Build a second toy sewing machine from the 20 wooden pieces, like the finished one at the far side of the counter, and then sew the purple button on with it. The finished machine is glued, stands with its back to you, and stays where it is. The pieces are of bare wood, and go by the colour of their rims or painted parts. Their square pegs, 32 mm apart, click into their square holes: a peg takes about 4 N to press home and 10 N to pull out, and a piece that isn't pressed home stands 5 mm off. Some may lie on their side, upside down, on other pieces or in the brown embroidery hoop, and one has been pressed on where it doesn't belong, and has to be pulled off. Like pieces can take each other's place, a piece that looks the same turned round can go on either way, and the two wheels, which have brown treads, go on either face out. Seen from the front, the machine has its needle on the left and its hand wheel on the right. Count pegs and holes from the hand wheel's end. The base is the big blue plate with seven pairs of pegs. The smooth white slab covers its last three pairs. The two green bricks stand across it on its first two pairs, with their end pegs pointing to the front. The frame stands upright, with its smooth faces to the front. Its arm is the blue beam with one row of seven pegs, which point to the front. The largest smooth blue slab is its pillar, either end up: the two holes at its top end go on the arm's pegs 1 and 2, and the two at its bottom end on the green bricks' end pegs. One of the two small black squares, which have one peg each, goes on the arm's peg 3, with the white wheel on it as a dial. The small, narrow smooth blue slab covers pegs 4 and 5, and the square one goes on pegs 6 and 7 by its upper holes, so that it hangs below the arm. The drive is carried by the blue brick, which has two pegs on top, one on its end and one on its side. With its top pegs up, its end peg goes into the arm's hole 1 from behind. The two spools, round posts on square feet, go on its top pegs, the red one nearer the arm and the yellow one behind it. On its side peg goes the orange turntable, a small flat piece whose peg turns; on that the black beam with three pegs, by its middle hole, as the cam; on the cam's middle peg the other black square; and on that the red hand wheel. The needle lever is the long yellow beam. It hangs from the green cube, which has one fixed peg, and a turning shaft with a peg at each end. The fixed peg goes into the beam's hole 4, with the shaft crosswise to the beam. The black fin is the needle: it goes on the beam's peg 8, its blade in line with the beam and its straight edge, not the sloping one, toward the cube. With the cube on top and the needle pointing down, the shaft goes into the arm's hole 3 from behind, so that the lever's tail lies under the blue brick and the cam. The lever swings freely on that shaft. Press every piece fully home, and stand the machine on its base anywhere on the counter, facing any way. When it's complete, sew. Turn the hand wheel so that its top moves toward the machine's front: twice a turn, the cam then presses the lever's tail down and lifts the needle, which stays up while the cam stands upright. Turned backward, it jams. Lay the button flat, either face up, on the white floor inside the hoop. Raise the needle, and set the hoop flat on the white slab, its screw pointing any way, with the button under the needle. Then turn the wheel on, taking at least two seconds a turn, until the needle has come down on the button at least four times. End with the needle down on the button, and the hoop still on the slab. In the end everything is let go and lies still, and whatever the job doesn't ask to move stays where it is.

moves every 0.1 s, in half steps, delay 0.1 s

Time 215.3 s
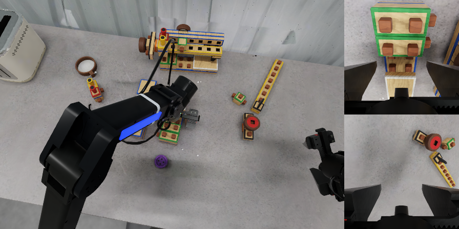C568 R588646278503591541471461588070 L499680318506597523403501522084

L500498506
L500498506
L500498504
hold
hold
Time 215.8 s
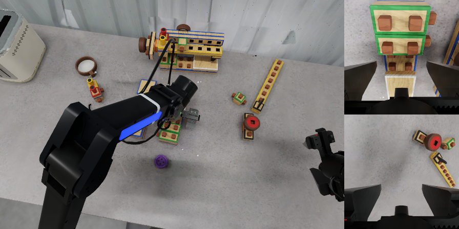C568 R588646278503591541471461588070 L500680318506597524403501523084

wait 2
L500512502
L502526506
L503536510
L501538512
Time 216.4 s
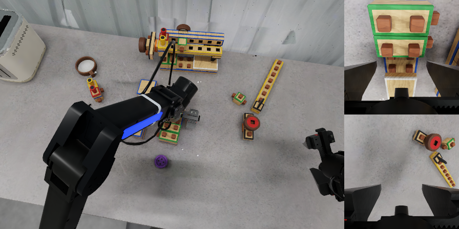C568 R588646278503591541471461588070 L500683319506597524403500523084

L501528512
L501520510
L500508506500500500460
L500502504500500500460
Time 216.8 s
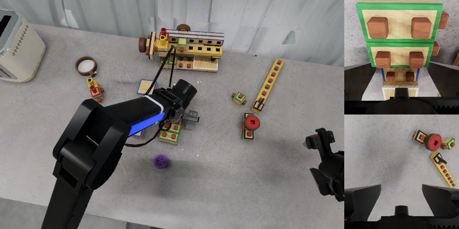C568 R588646278503591541471461588070 L500688320506597524403500523078

L498500502500498500460
L498502502500498500460
L498502502500498500460
L498500502500498500460
